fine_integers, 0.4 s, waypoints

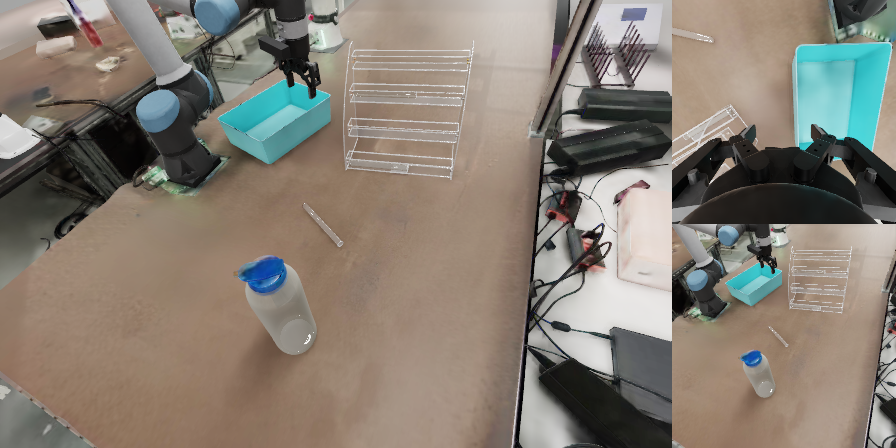R 332 225 206, -9 4 -100, -93 35 9, 85. Camera 840 -540 661, -34 56 -76, 91 41 -11
33194,22536,20608,17661,-25376,-1271,8481

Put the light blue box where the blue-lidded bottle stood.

28419,24470,18894,18127,-24866,-1256,8500
